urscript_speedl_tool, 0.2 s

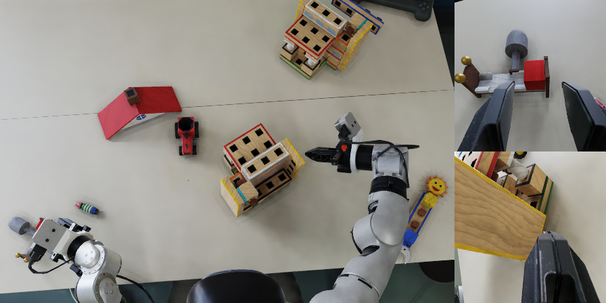R 182 888 287, -86 46 21, 48 63 61, 0. L -360 887 120, -76 52 39, 46 0 89, 40. Camera 950, 0 95 31, 100 0 0

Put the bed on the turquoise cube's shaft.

speedl(in_tool([0.000, 0.000, 0.000, 0.00, 0.00, 0.00]), a=5) # right
rq_move(255) # right
speedl(in_tool([0.003, 0.005, -0.012, -0.01, 0.00, 0.00]), a=5) # left
rq_move(131) # left
